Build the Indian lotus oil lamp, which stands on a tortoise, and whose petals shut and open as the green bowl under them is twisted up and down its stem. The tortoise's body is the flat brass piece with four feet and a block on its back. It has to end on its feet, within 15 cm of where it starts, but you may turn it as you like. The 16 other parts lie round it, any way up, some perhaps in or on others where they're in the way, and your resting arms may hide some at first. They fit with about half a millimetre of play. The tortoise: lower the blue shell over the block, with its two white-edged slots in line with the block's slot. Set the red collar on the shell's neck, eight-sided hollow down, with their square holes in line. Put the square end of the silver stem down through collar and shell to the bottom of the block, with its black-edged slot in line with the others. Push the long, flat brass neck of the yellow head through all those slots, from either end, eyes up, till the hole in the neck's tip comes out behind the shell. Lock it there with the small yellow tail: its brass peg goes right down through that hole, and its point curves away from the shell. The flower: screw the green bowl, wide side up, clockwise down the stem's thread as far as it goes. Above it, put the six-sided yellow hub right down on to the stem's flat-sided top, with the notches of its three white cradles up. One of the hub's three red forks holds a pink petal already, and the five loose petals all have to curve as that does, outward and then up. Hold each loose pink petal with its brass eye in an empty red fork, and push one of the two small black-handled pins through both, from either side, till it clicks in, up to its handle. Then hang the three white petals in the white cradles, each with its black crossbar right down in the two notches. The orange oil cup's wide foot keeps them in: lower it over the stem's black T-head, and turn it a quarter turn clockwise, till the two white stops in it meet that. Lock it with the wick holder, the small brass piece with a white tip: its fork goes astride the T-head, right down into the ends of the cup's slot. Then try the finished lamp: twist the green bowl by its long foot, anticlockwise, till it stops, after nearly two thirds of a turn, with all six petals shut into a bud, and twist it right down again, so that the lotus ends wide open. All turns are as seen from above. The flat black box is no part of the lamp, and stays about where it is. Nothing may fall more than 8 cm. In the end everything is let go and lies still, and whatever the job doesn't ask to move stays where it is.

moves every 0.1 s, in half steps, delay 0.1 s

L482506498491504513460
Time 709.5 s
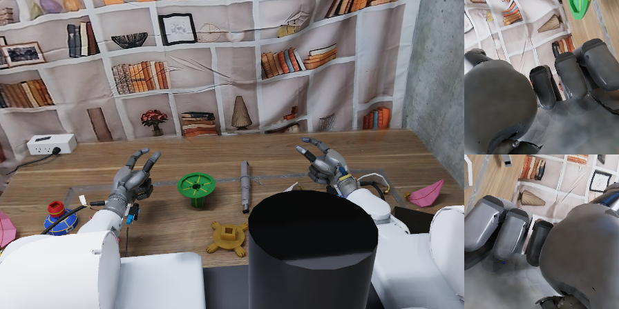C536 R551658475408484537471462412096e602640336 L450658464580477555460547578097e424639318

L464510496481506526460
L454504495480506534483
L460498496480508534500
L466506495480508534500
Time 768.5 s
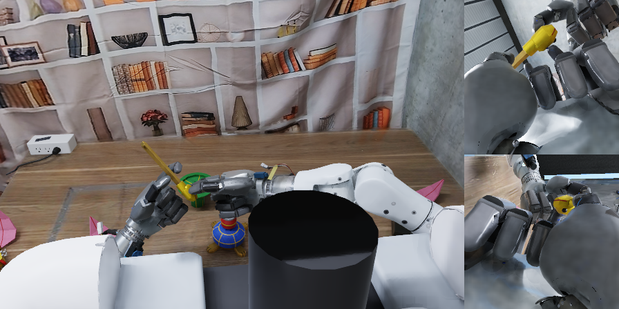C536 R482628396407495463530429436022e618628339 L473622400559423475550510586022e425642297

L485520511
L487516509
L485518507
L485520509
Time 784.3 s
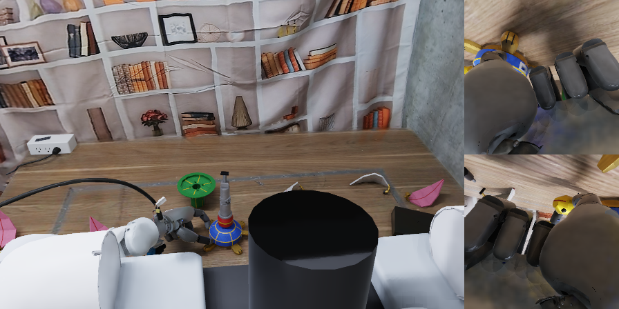C536 R527696429456576548487548413021e603643306 L486698430557582502479512597044e411631315

R494500497
R494500497
R494500497
R494500497
R496500498
R496500498
R492500499
R490500501
R486500501
R484500500
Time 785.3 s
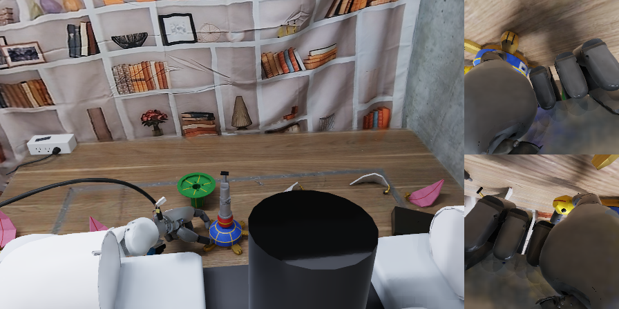C536 R525696429456576548487548413021e603644306 L486698430557582502479512597044e411631315

R484500500
R484500500
R484500502
R486500501
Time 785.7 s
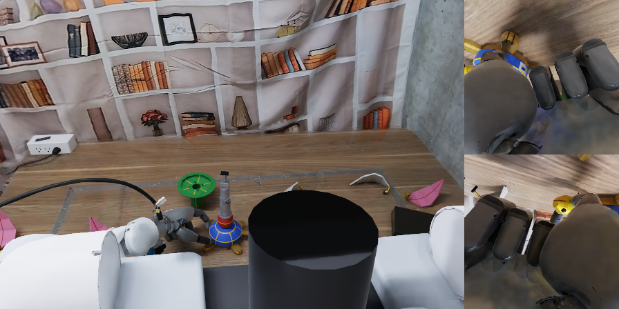C536 R522696429456576548487548413021e601645307 L486698430557582502479512597044e411631315

R486500501
R486500501
R486500501
R486500501
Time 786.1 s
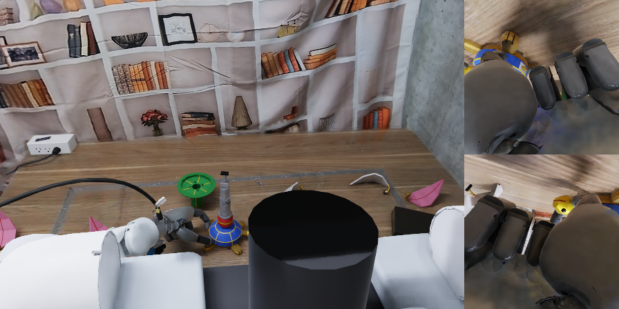C536 R520696429456576548487548413021e599645308 L486698430557582502479512597044e411631315

R486500503
R486500503
R488500501
R486500501
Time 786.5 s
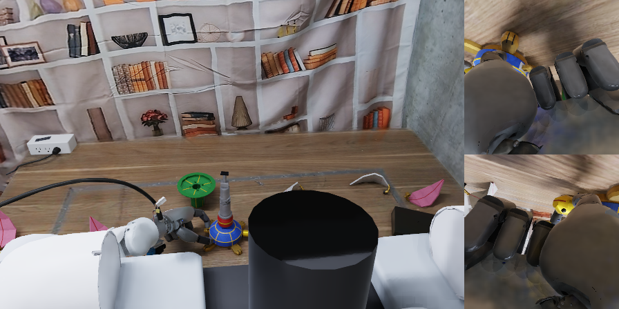C536 R517696430456576548487548413021e597646308 L486698430557582502479512597044e411631315

R488500503
R492500501
R500500500
hold
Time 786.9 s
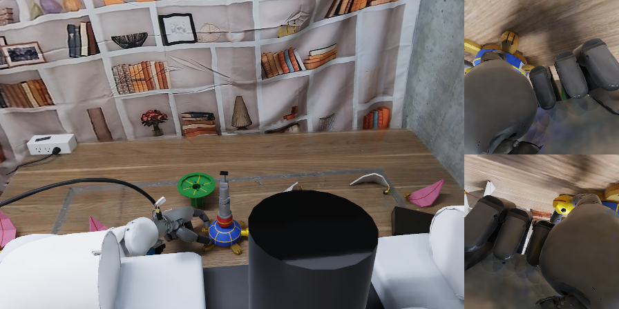C536 R516696430456576548487548413021e596647309 L486698430557582502479512597044e411631315

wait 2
R500500500500500500525
R500500500500500500525
R500500500500500500517
R510502505
R510502505
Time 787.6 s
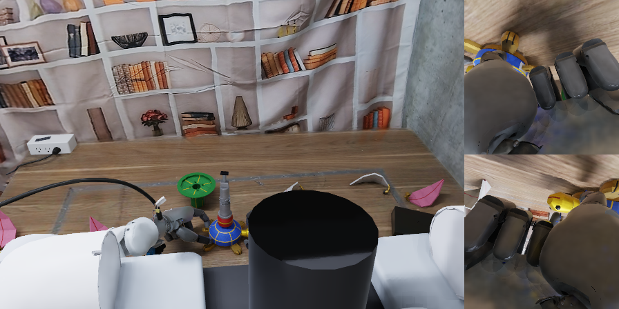C536 R514696429455575548487548413040e596647309 L486698430557582502479512597044e411631315

R506502503
R506502503
R512494497 L488484501
R521486494 L474468499
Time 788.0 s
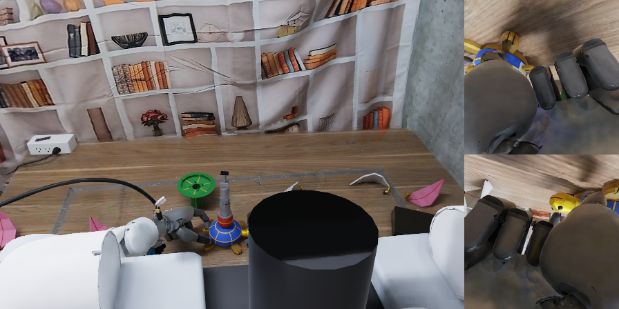C536 R515695430455575548487548413040e597646308 L486697430558582502479512597044e411630315

R522478486 L463458504
R520472480 L457462506
R519460470 L459466504
R520450464 L463468504
